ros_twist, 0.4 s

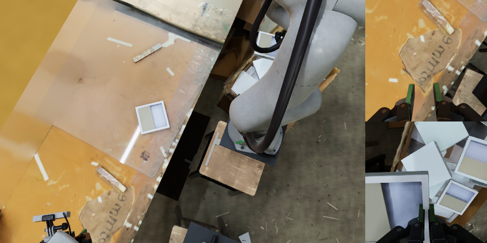R -34 -680 35, 0 5 -100, -99 -10 -1, 9. L 391 270 232, 11 -16 -98, -84 -54 0, 32. Camera 165 8 1007, 9 -22 -97, -93 -37 0

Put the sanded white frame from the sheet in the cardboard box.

right_twist: {linear: {x: -0.227, y: 0.146, z: -0.091}, angular: {x: 0.01, y: 0.00, z: -0.50}}
right_gripper: {position: 0.000}
left_twist: {linear: {x: 0.000, y: 0.000, z: 0.000}, angular: {x: 0.00, y: 0.00, z: 0.00}}
left_gripper: {position: 0.032}
